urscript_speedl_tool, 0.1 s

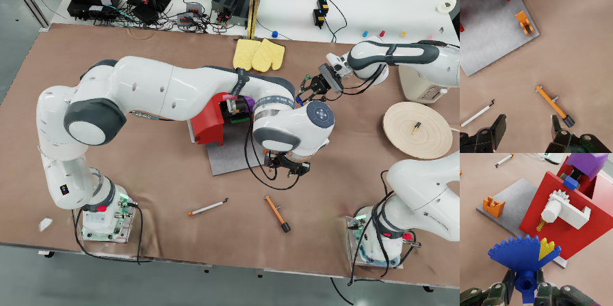R 308 957 732, -71 66 -24, -61 -42 68, 26. L 177 852 352, -9 100 1, 97 9 -25, 56. Camera 1110, 1 90 44, 100 -1 0

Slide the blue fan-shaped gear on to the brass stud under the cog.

speedl(in_tool([0.027, -0.029, 0.084, -0.27, 0.24, 0.15]), a=5) # right
rq_move(255) # right
speedl(in_tool([-0.108, 0.060, 0.044, 0.02, 0.02, -0.32]), a=5) # left
rq_move(88) # left
